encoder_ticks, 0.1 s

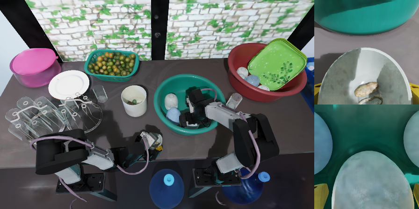R joints 16 85 45 -36 3 8, 274 -235 37, 25 3 -97, 14 -99 0, 93. L joints -74 96 22 44 -23 -13, 165 -26 43, 59 -65 -47, -74 -67 0, 72. Camera -147 -27 854, 55 -3 -84, -4 -100 0
2234,3016,2563,1638,2077,2139,93,1208,3144,2297,2543,1791,1897,72

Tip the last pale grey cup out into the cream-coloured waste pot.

2235,2972,2612,1594,2076,2141,94,1212,3081,2303,2499,1788,1892,32
